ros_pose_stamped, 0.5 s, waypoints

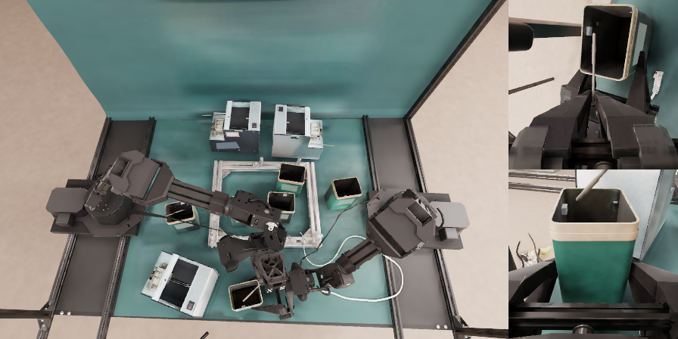R -254 2 70, -24 97 -10, 97 24 0, 63. L -228 -20 174, -51 9 -86, 83 33 -46, 2. Camera -315 4 979, 45 1 -89, 4 -100 1
right_pose: {position: {x: -0.2539, y: 0.0021, z: 0.0702}, orientation: {x: -0.458, y: -0.583, z: -0.414, w: 0.528}}
right_gripper: {position: 0.0627}
left_pose: {position: {x: -0.2283, y: -0.0199, z: 0.1742}, orientation: {x: -0.569, y: -0.778, z: 0.118, w: 0.239}}
left_gripper: {position: 0.0015}

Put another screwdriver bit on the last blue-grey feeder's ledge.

right_pose: {position: {x: -0.2538, y: 0.0020, z: 0.0705}, orientation: {x: -0.458, y: -0.583, z: -0.414, w: 0.528}}
right_gripper: {position: 0.0698}
left_pose: {position: {x: -0.2364, y: 0.0370, z: 0.2204}, orientation: {x: -0.449, y: -0.866, z: 0.075, w: 0.209}}
left_gripper: {position: 0.0000}
